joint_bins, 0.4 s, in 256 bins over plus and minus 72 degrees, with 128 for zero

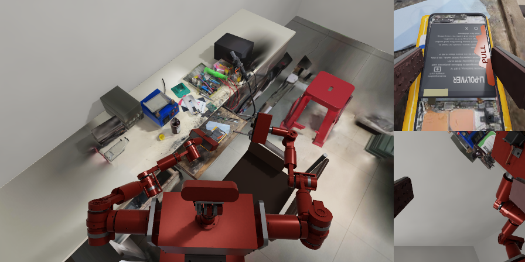R joints 151 -76 -93 -23 103 92 41, 563 -171 132, 17 98 6, -70 17 -69, 89. L joints -125 -108 149 -62 -2 50 -26, 586 -53 -54, 57 -48 -67, -64 -77 1, 64. Camera -166 29 1185, 54 2 -84, 3 -100 0

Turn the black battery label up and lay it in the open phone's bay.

128 128 128 128 128 128 128 240 128 127 128 130 128 127 128 62
